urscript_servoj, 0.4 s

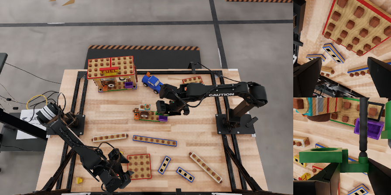R joints -7 92 72 -46 -11 79, 14 -87 159, -15 40 -90, 7 -91 -42, 31. L joints -45 104 71 -28 -26 109, -248 103 118, 1 -61 -79, 84 43 -32, 55. Camera -296 6 1050, 42 1 -91, 0 -100 -1
servoj([-0.1209, 1.6063, 1.2491, -0.8106, -0.1960, 1.3814]) # right
rq_move(157) # right
servoj([-0.7897, 1.8153, 1.2327, -0.4910, -0.4530, 1.8991]) # left
rq_move(78) # left

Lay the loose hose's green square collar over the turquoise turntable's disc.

rq_move(209) # right
servoj([-0.4719, 1.7115, 1.1100, -0.2248, -0.4232, 1.5110]) # left
rq_move(80) # left
